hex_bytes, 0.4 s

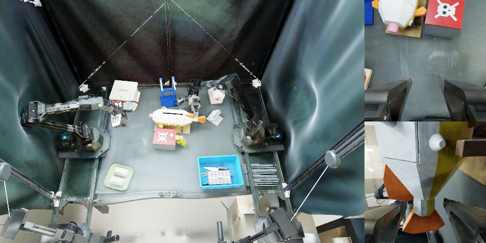R 97 1257 807, 0 17 -99, 1 99 17, 50. L -289 1181 727, 46 89 4, 8 0 -100, 40. Camera 1340, 1 85 53, 100 -1 0

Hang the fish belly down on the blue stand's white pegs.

8058017FF8008008002CA800800800800800800582
